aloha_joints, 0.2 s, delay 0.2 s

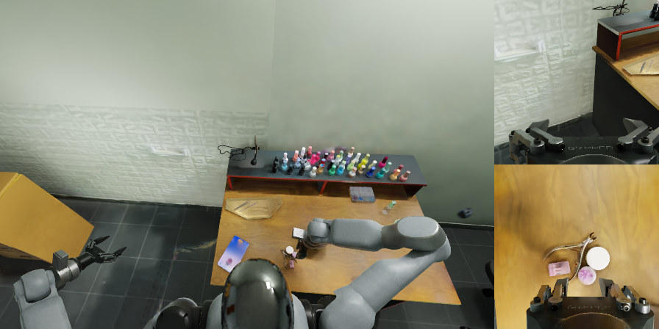R joints 53 39 -122 122 65 -37 -16, 321 -208 62, 4 17 -98, 98 -22 0, 43. L joints 135 -39 -113 -91 -41 24 75, 307 589 284, 73 -39 -57, -47 -88 0, 102. Camera -69 2 1272, 62 2 -78, 0 -100 -3
[2.354, -0.685, -1.967, -1.591, -0.709, 0.416, 1.311, 1.00, 0.929, 0.684, -2.129, 2.134, 1.141, -0.644, -0.278, 0.43]

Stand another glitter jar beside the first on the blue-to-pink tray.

[2.354, -0.685, -1.967, -1.591, -0.709, 0.416, 1.311, 1.00, 0.992, 0.734, -2.237, 2.128, 1.202, -0.568, -0.234, 0.43]
